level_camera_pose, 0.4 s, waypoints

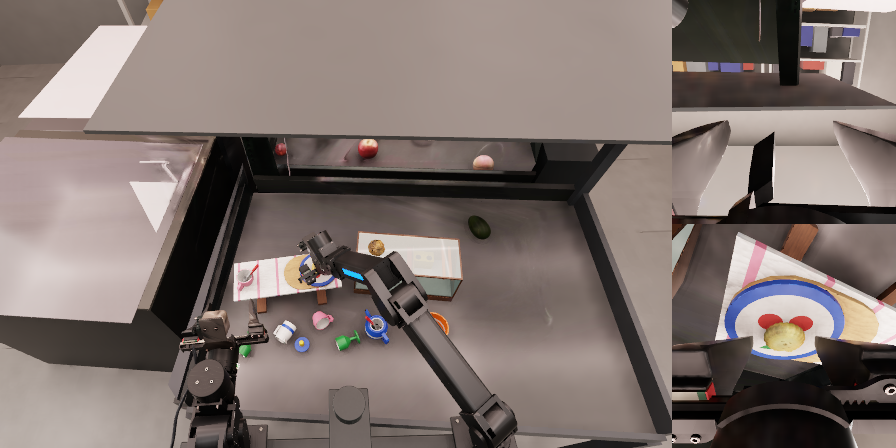R -77 1070 582, -28 86 42, -83 0 -55, 64. L -239 764 322, -8 11 99, -100 3 -8, 84. Camera 1219, -2 82 57, 100 2 0
R481767395472586542417500445064 L440691331492511599400503492084

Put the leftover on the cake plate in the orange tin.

R481767396472586542417500445029
